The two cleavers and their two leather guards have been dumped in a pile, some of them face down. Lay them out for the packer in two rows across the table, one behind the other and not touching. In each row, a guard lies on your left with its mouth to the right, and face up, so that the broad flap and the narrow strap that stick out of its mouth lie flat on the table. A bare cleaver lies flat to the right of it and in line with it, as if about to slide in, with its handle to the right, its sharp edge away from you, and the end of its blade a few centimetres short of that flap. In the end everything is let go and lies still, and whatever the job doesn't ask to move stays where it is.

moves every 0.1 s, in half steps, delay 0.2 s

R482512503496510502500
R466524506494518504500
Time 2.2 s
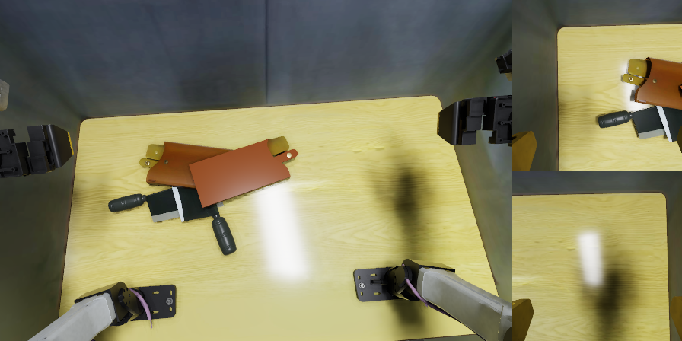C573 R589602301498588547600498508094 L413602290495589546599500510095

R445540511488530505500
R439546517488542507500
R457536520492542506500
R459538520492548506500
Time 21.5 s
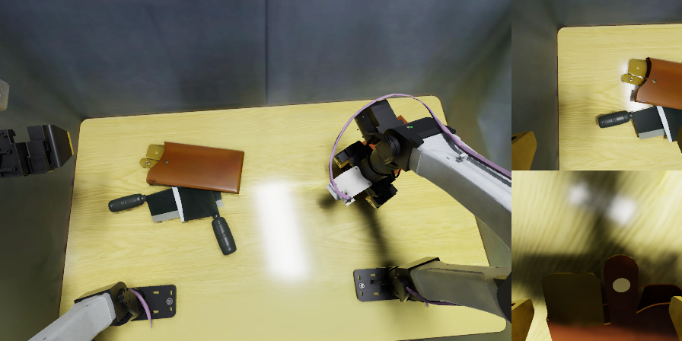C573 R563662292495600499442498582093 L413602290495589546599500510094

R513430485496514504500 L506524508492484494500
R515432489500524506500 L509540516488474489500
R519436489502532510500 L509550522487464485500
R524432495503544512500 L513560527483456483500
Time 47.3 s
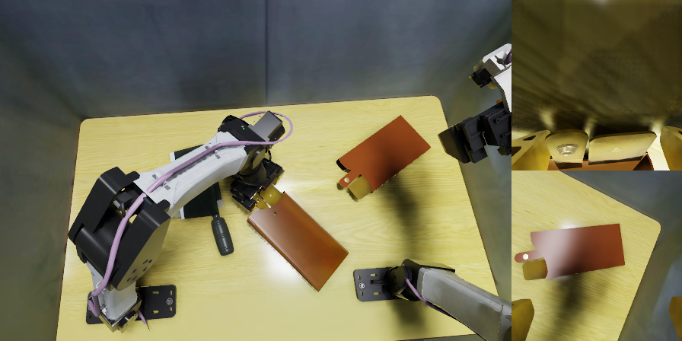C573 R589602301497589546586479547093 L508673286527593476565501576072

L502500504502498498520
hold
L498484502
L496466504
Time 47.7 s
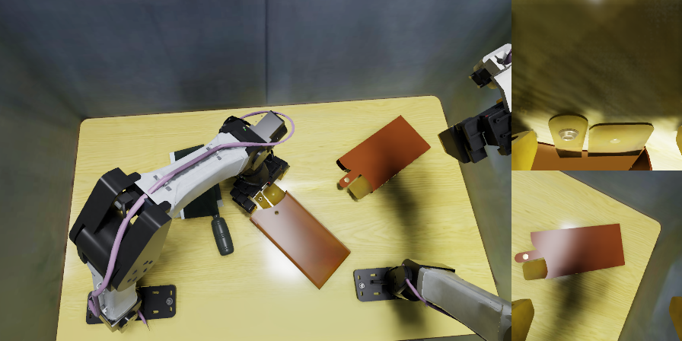C573 R589602301497589546586479547093 L509673286528593478565499576093

L492436504
L490406506502500500500
L480390501506506500500
L468386491510512500500
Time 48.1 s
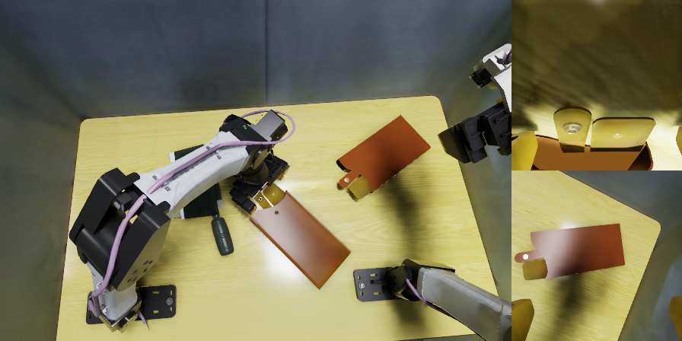C573 R589602301497589546586479547093 L509669286527593476565501576093

L445406471512522505500
L430428461516530511500
L416452452519536515485
L408472446521540517485
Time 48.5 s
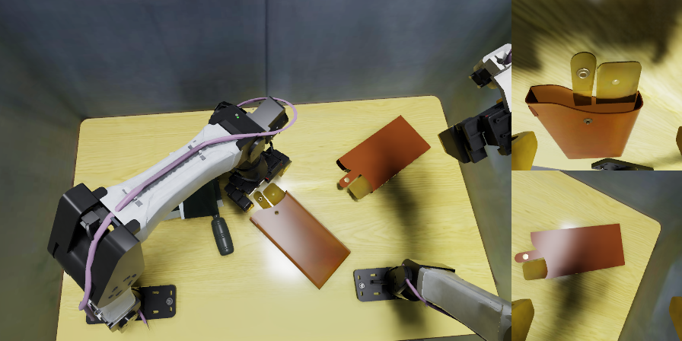C573 R589602301497589546586479547093 L505655284526594479571496571093

L428482463517532515491
L434482465519536513490
L432484465522540511490
L439486469520534511494
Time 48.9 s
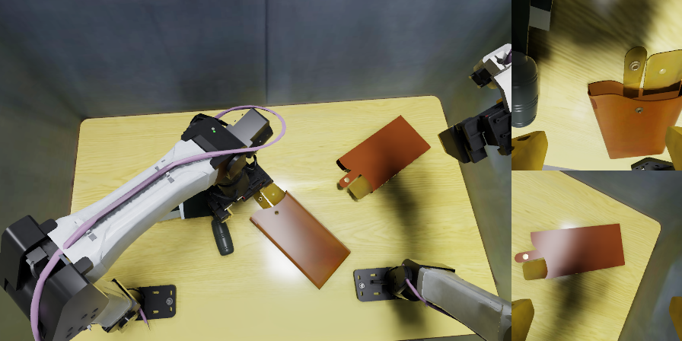C573 R589602301497589546586479547093 L495652276517597481580497559074

L441484471522534509500
L447490475522534509500
L449496476520530509500
L459504486518526507500
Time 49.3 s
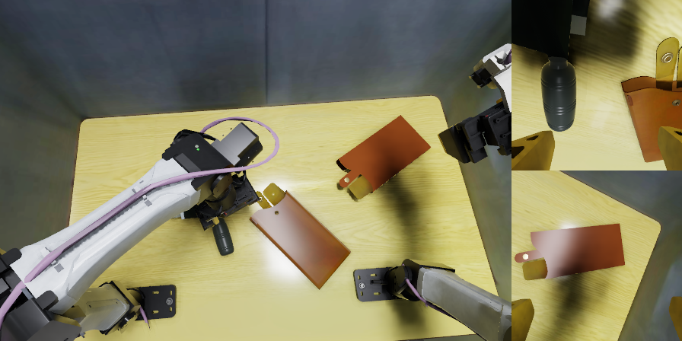C573 R589602301497589546586479547093 L486651269510598485589498546069

L468510495518520505500
L472514497516518505500
L480510501516516503500
L488508507514512501500
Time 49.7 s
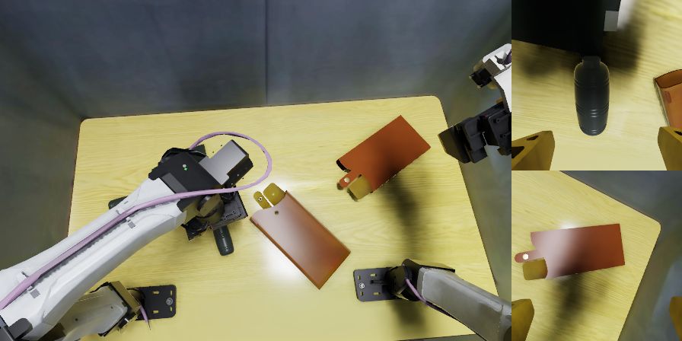C573 R589602301497589546586479547093 L480654265505599487593500537069

L491508512514508499500
L493510512512506499500
L493510512512506499500
L495508512512506499500
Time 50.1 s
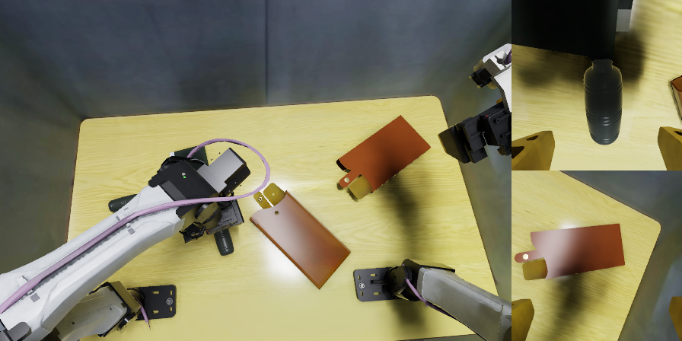C573 R589602301497589546586479547093 L479656264504599488594500534069

L495504512512506499500
L497498512512506499500
L497494512512504499500
L495492512510504500500
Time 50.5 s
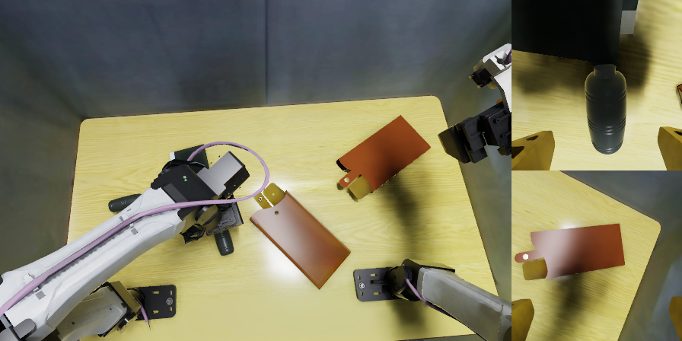C573 R589602301497589546586479547093 L479658264504599489594500533069

L496492510510504500500
L496492510510504500500
L496492510510504500500
L496492510510504500500
L496492510510504500500
L496492510510504500500
L496492508508504498500
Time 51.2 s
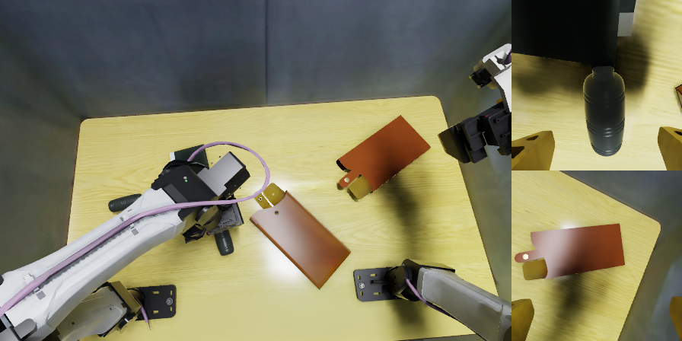C573 R589602301497589546586479547093 L479658265504599491595499532069

L496496506
hold
hold
hold
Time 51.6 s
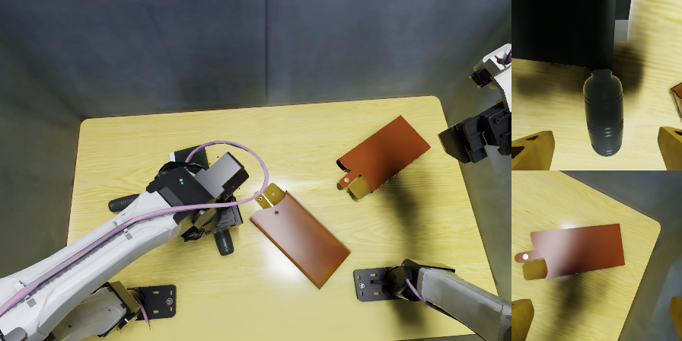C573 R589602301497589546586479547093 L479657265505600493595498531069

L498518500498498500500
L500534500
L500552498496498500500
L504564500
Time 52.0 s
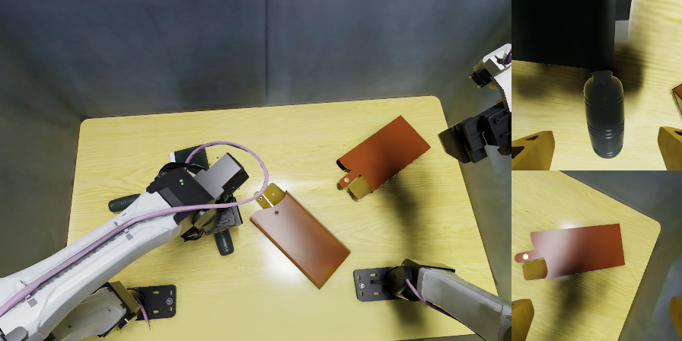C573 R589602301497589546586479547093 L478659265504600493595498531069

L506566502496496500500
L510564504
L512552507
L512544507
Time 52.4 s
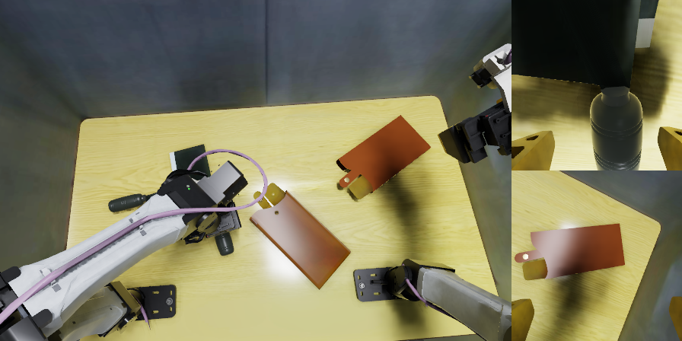C573 R589602301497589546586479547093 L477668264503600492595500531069

L510528504
L508518502
L506510500496496498460
L502508498494496500460
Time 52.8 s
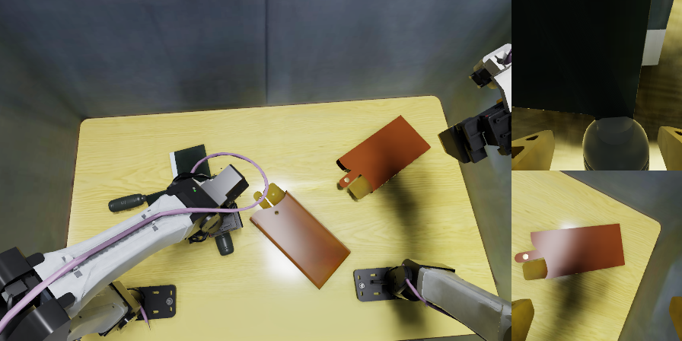C573 R589602301497589546586479547093 L478672265504600493595498531069

L500510496494496500460
L498510494494498502464
L500508494494498502464
L500508494494498502464
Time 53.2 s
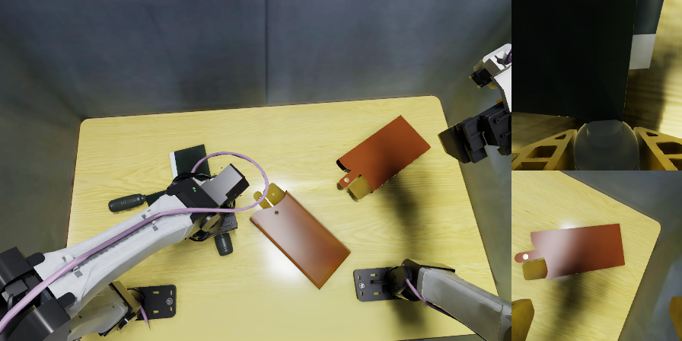C573 R589602301497589546586479547093 L479672265505600494595497531037

L498494494494496502490
L498480496494496502490
L498452494494498502490
L500422496494498500490
L506394500
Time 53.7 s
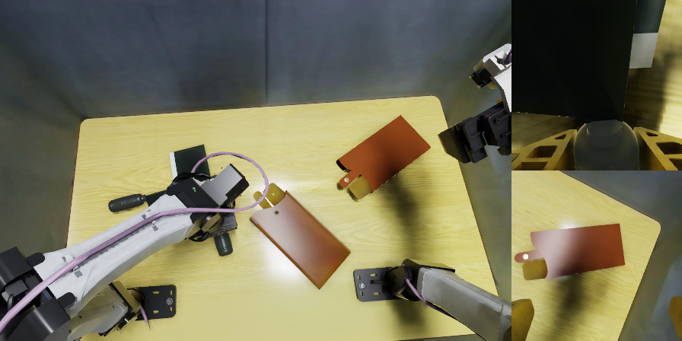C573 R589602301497589546586479547093 L478670264503600492595500531037

L506376500
L500390494
L493408488494498502490
L489442483492498504490
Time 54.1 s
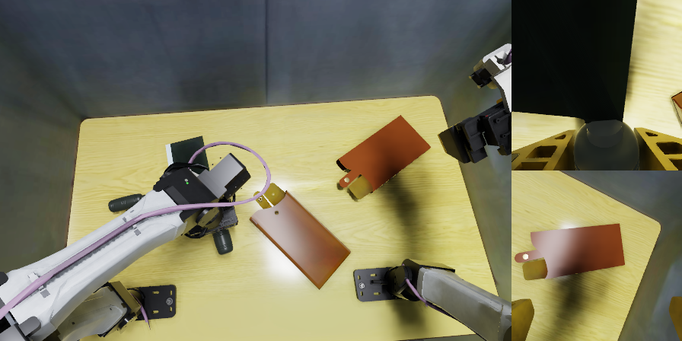C573 R589602301497589546586479547093 L480655267506600495595496531037

L491464484492498502490
L495476488494498500490
L500478494
L504478498
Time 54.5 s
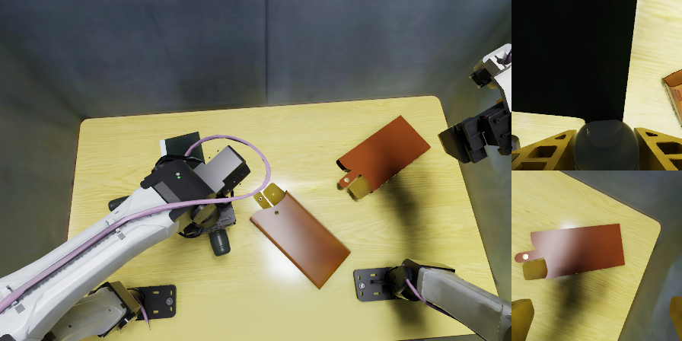C573 R589602301497589546586479547093 L478652265503600491595500531037

L504478500
L506478500
L506478500
L506478498
L506478500
L506478500
L506478500
L506478500
L507474512508506494490
L507472526516512497490
